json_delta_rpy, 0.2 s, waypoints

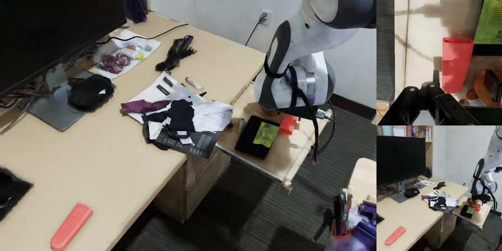R 347 -461 -16, -2 -23 -97, 99 10 -5, 62. Camera 238 341 763, 35 -57 -75, -85 -52 0

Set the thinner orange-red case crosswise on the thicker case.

{"arm": {"position": {"x": -4.2, "y": -4.7, "z": 1.0}, "rotation": {"roll": -1.4, "pitch": -0.2, "yaw": 0.9}, "grip": 0.71}}
